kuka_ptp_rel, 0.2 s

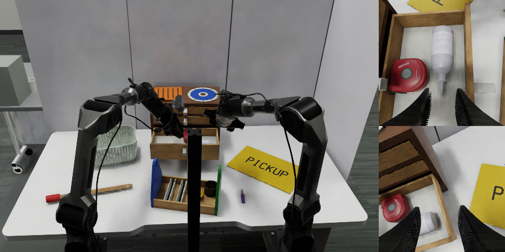R joints 39 96 -66 -50 40 95, 393 -133 211, 71 -6 -70, -32 -92 -25, 40. L joints -23 119 -99 -35 59 91, 411 22 164, 8 -57 -82, -99 5 -12, 25. Camera -657 28 870, 84 -3 -54, -4 -100 0

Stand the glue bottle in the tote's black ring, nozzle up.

R: GRIP(40.2)
L: PTP_REL {A1 0.23, A2 0.84, A3 0.24, A4 -0.52, A5 -0.51, A6 0.94}
L: GRIP(24.7)
